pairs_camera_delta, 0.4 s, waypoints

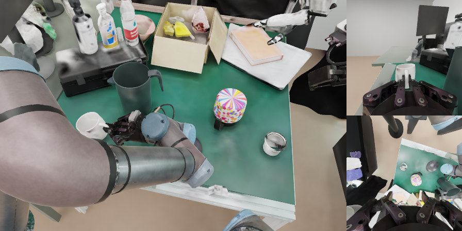R 350 -70 574, -2 11 99, -100 3 -2, 87. L -230 44 913, -90 -6 44, 32 -77 55, 12. Camera 858, 1 -58 -82

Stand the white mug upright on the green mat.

L: position x=+24 y=+17 z=+10 rotation rx=+0.2 ry=+0.2 rz=-0.2 grip=-12
